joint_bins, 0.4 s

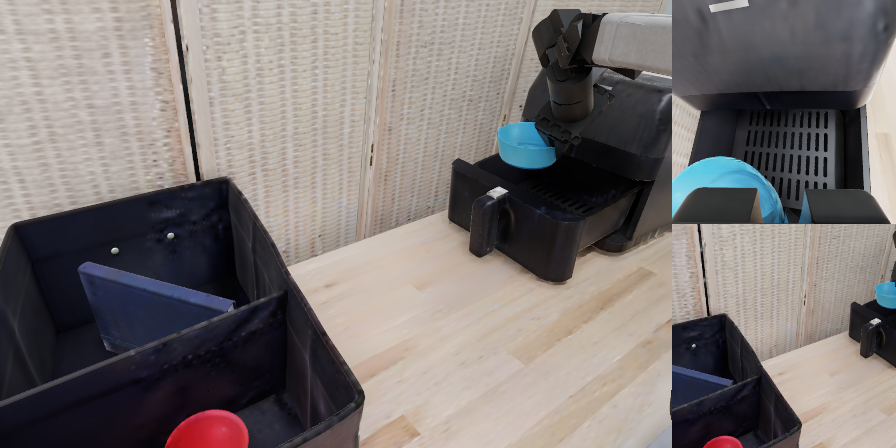R joints -26 109 106 -50 34 55, 401 -264 213, 20 -72 -67, -97 -6 -23, 4. Camera -9 461 491, 72 -48 -50, -54 -84 2

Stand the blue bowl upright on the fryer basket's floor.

124 134 133 128 127 127 0
